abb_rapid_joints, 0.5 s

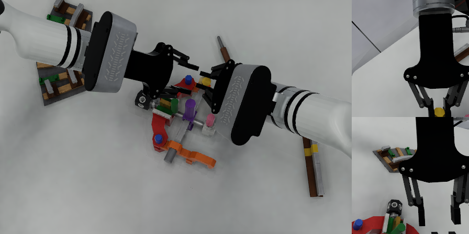R joints 32 86 44 103 -149 36 -6, 409 -38 172, 53 54 -65, 85 -31 43, 14. L joints -66 -84 -13 -48 5 -46 145, 410 -4 182, 8 -79 -61, -81 30 -50, 35. Camera 110 14 790, 35 0 -93, 0 -100 0
T_ROB_R: MoveAbsJ [32.5,86.2,43.7,103.0,-148.8,35.6,-6.2], vmax, fine, tool0;
T_ROB_R: g_MoveTo 14.4;
T_ROB_L: MoveAbsJ [-66.0,-84.0,-13.0,-48.3,5.5,-46.5,144.7], vmax, fine, tool0;
T_ROB_L: g_MoveTo 35.4;

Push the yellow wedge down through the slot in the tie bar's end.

T_ROB_R: MoveAbsJ [54.9,82.7,37.4,75.5,-99.3,34.5,-25.2], vmax, fine, tool0;
T_ROB_R: g_MoveTo 0.0;
T_ROB_L: MoveAbsJ [-60.3,-80.7,-13.2,-54.7,1.7,-42.6,136.9], vmax, fine, tool0;
T_ROB_L: g_MoveTo 35.9;
